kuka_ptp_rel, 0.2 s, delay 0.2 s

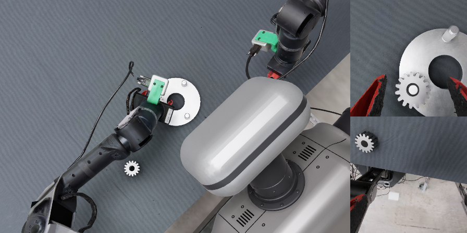R joints 30 114 -24 -1 -89 81, 175 -274 176, -20 2 -98, 18 -98 -6, 96. L joints -11 155 -59 51 64 -35, 359 -11 57, 24 -51 -82, -90 -44 1, 62. Camera 151 125 1207, 12 -12 -99, -69 -72 0

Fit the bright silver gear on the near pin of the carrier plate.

R: GRIP(96.6)
L: PTP_REL {A1 0.02, A2 0.05, A3 -0.08, A4 0.02, A5 -0.01, A6 0.02}
L: GRIP(63.5)
